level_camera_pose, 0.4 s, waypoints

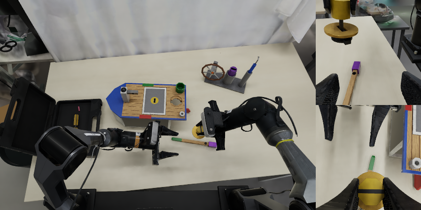R 144 657 230, -55 84 5, -7 -11 99, 26. L 53 725 196, 96 26 -3, -3 0 -100, 71. Camera 866, -1 90 45, 100 1 0
R536664307445584505493489599026 L513681299596526497497500400071

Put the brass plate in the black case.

R528676298443582488483503599000 L513681299596526497496500400072
